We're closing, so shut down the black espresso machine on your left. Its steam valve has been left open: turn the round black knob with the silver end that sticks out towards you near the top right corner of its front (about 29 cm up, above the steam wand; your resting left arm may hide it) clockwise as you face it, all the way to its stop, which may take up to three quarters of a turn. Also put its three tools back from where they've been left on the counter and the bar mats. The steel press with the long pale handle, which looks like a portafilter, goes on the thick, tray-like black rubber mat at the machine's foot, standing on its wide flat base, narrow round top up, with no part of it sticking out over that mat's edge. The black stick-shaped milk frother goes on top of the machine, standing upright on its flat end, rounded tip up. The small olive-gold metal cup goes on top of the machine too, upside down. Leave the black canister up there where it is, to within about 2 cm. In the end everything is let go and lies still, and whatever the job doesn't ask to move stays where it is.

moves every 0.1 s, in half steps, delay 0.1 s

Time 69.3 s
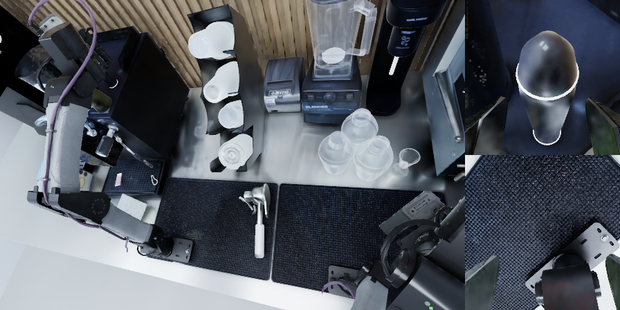C560 R549647263541583537557508418087 L363594389436518575576500565065

L500508502
L500506502
L500506502
L500506502
L500506502
L500504500
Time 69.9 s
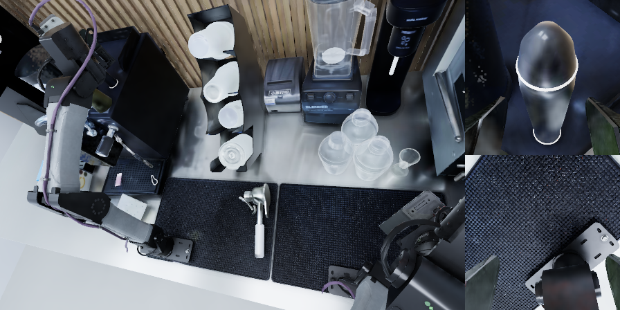C560 R549647263541583537557508418087 L363595389436519574576500565065

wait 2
L518492479
L537480458
L551474438
L559464422500500500500
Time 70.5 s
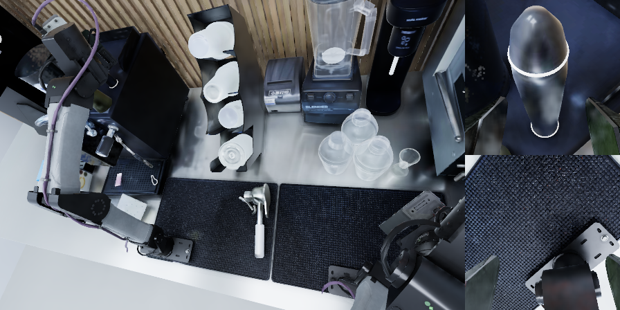C560 R549647263541583537557508418087 L368595386438520576578502563065

L568482407497506497500
L580504396494514493500
L590536379487524491500
L592564372482528492500
